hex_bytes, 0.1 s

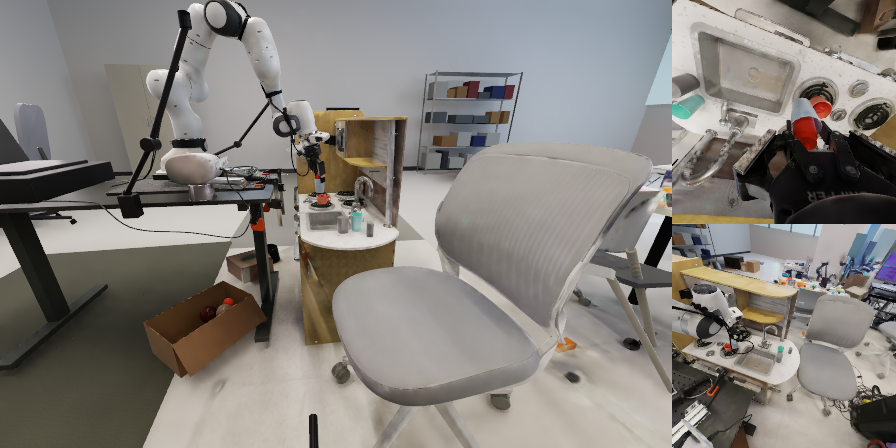R -74 248 1239, 21 97 12, -43 -2 90, 49. Camera 468, 0 35 94, 100 0 0

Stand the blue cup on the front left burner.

7679408127D87F6761E78
